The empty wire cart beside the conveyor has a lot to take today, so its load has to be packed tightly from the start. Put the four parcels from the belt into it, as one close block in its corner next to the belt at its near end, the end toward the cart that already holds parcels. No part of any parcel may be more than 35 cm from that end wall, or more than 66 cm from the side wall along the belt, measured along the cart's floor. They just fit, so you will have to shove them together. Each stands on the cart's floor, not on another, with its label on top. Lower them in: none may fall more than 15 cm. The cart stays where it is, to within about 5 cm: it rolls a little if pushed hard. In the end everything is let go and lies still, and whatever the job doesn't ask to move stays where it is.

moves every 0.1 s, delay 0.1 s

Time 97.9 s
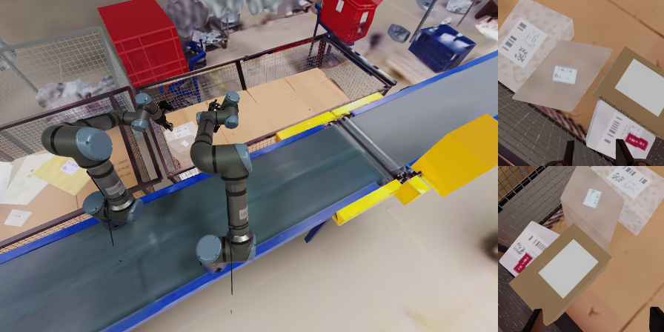C558 R449778499460591512531501595087 L373778496511597521589500453039

L499500500500500500540
L499500500500500500540
L499500500500500500532
L500500500500500500517
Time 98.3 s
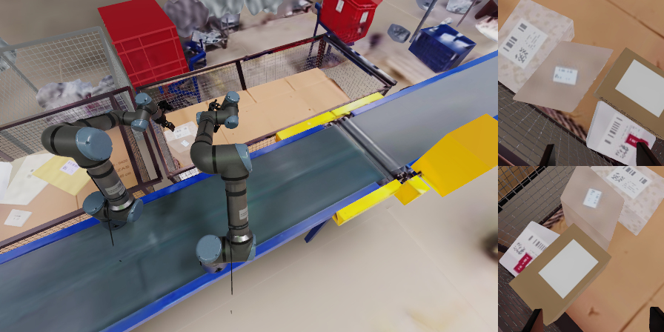C558 R449778499460591512531501595087 L373778496512597521589500454074

L500500500500500500508
L500500500500500500506
hold
hold
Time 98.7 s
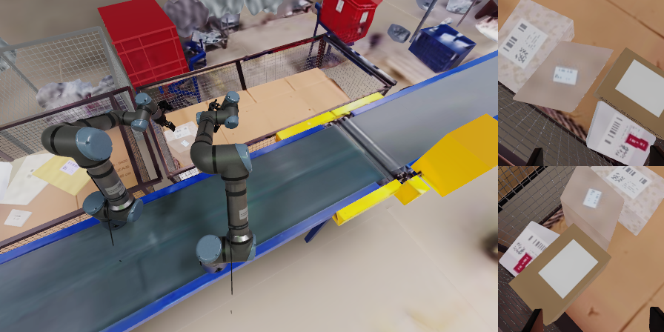C558 R449778499460591512530501595087 L373778496512597521589500454087

hold
hold
hold
hold
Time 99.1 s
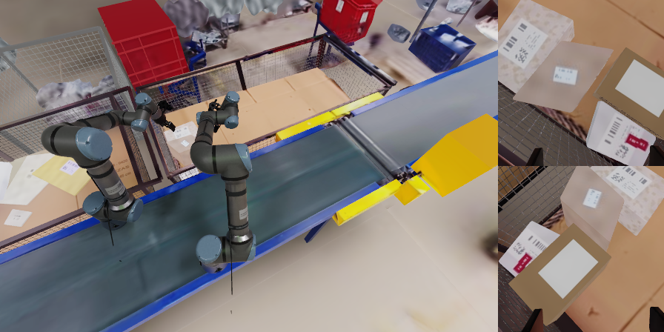C558 R449778499460591512530500595087 L373778496512597521589500454087

hold
hold
hold
hold
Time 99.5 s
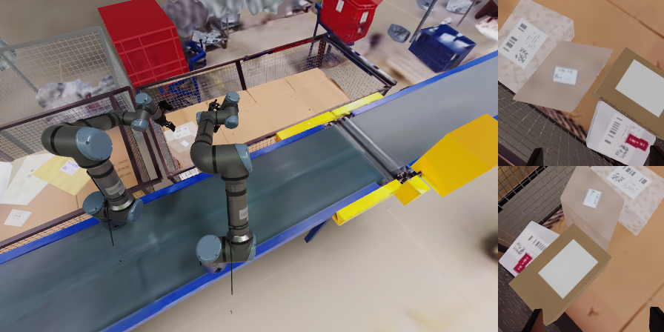C558 R449778499460591512530500595087 L373778496512597521589500454087

hold
hold
hold
hold
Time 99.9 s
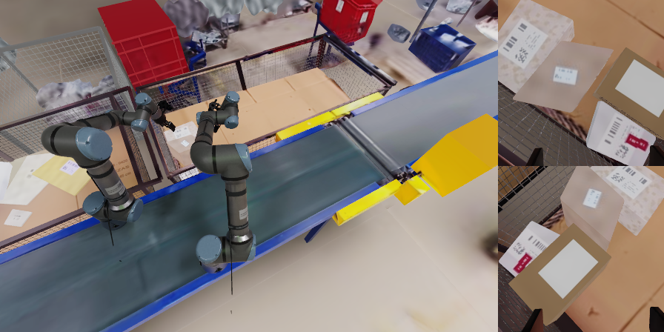C558 R449778499460591512530500595087 L373778496512597521589500454087

done
